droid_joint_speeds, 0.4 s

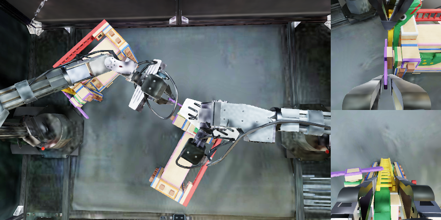R joints -5 7 -7 0 90 -65, 31 -75 219, 1 -1 -100, -49 -87 0, 31. L joints 30 0 21 -56 51 88, 93 27 200, -36 -69 -63, -88 48 -3, 4. Camera -6 5 862, 10 6 -99, 0 -100 -6

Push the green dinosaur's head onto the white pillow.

[0.00, 0.00, 0.00, 0.00, 0.00, 0.00, 0.56, 0.00, -0.01, 0.00, 0.01, 0.00, 0.00, 0.99]
